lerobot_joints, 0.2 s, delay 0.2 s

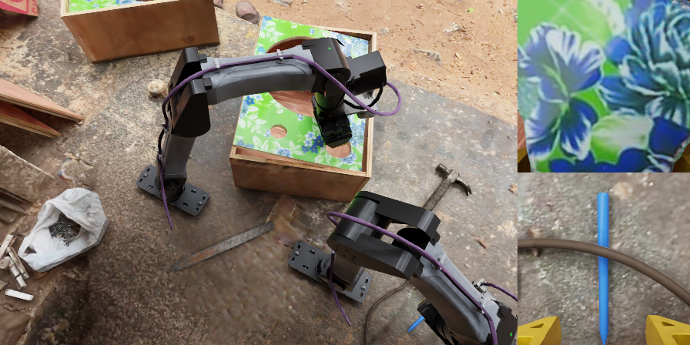R joints -99 80 49 -53 -17 -73, 10 -472 82, 27 -14 -95, -42 -91 2, 39. L joints -50 111 107 -73 -1 -1, 273 -88 185, 17 -17 -97, -75 -66 -1, 62. Camera -166 -124 866, 35 18 -92, 46 -89 0
{"right_j1.pos": -98.6, "right_j2.pos": 79.6, "right_j3.pos": 49.1, "right_j4.pos": -53.4, "right_j5.pos": -16.6, "right_j6.pos": -73.3, "right_grip.pos": 42, "left_j1.pos": -50.0, "left_j2.pos": 111.0, "left_j3.pos": 107.4, "left_j4.pos": -72.6, "left_j5.pos": -1.1, "left_j6.pos": -0.6, "left_grip.pos": 67}

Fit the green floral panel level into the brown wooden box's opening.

{"right_j1.pos": -98.6, "right_j2.pos": 79.6, "right_j3.pos": 49.1, "right_j4.pos": -53.4, "right_j5.pos": -16.6, "right_j6.pos": -73.3, "right_grip.pos": 43, "left_j1.pos": -50.7, "left_j2.pos": 114.9, "left_j3.pos": 112.6, "left_j4.pos": -73.9, "left_j5.pos": -0.5, "left_j6.pos": 0.2, "left_grip.pos": 23}
